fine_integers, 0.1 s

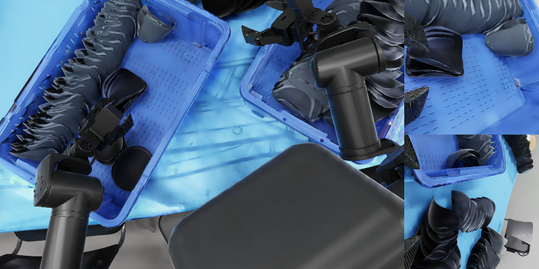R 488 -328 218, 79 23 -57, 27 -96 -1, 95. L 474 114 107, 46 -50 -74, -89 -32 -33, 56. Camera 156 21 996, 14 -8 -99, -51 -86 0
48844,-32780,21787,-26456,-3554,-13783,9460,47444,11396,10656,22124,-17573,10856,5585

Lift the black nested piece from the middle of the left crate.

48844,-32780,21787,-26456,-3554,-13783,9460,47868,10584,9931,21381,-18745,10303,5554
